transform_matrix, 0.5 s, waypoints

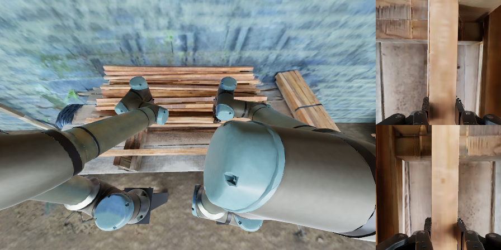R 493 -209 143, 0 0 -100, -100 -1 0, 31. L 492 202 143, 0 0 -100, 100 1 0, 32. Camera 66 -27 826, 49 0 -87, 0 -100 0
right matrix: 0.006 -1.000 -0.003 0.493 -1.000 -0.006 -0.002 -0.209 0.002 0.003 -1.000 0.143; gripper: 0.031
left matrix: -0.007 1.000 -0.002 0.492 1.000 0.007 0.003 0.202 0.003 -0.002 -1.000 0.143; gripper: 0.032

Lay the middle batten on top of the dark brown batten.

right matrix: 0.006 -1.000 -0.003 0.492 -1.000 -0.006 -0.002 -0.209 0.002 0.003 -1.000 0.149; gripper: 0.048
left matrix: -0.007 1.000 -0.001 0.491 1.000 0.007 0.003 0.202 0.003 -0.001 -1.000 0.150; gripper: 0.049
